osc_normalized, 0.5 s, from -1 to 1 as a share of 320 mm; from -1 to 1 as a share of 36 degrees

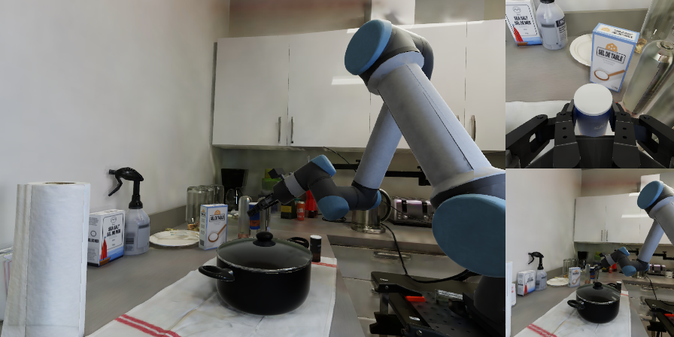R 566 -315 175, 79 -19 -58, -21 -98 4, 35. Camera 401 528 320, 21 -98 0, -98 -21 4

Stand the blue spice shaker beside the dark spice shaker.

[-0.061, 0.006, 0.008, -0.024, -0.030, 0.029, 1.00]
